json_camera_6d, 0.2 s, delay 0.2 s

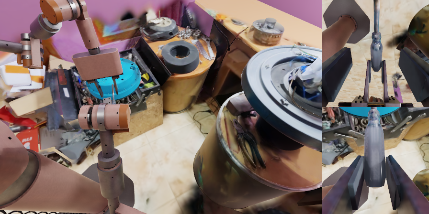R -186 25 621, -10 1 99, 98 -19 10, 22. L -204 -60 615, 8 76 65, 97 -20 11, 52. Camera 653, -2 -58 -82
{"right": {"position": [-0.186, 0.025, 0.621], "rotation": [-0.191, -0.982, -0.008, 0.976, -0.191, 0.102], "gripper": 0.022}, "left": {"position": [-0.204, -0.060, 0.615], "rotation": [-0.213, -0.621, 0.755, 0.974, -0.198, 0.112], "gripper": 0.052}}

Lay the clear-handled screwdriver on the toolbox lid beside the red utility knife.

{"right": {"position": [-0.186, 0.025, 0.621], "rotation": [-0.191, -0.982, -0.008, 0.976, -0.190, 0.102], "gripper": 0.000}, "left": {"position": [-0.200, -0.033, 0.631], "rotation": [-0.220, -0.618, 0.754, 0.972, -0.203, 0.117], "gripper": 0.052}}
